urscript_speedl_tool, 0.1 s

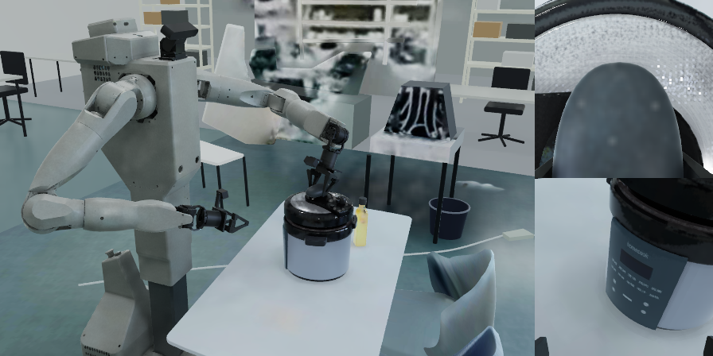R -98 769 1666, 82 29 48, 53 -12 -84, 83. L 180 674 1717, -32 90 -30, -70 -1 72, 57. Base. Camera 984, 0 34 94, 100 0 0

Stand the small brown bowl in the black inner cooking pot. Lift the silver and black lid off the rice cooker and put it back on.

speedl(in_tool([-0.061, -0.083, -0.016, -0.27, 0.22, 0.33]), a=5) # right
rq_move(15) # right
speedl(in_tool([-0.009, -0.009, 0.020, 0.04, 0.00, 0.02]), a=5) # left
rq_move(131) # left
set_base([0.000, 0.000, 0.00])
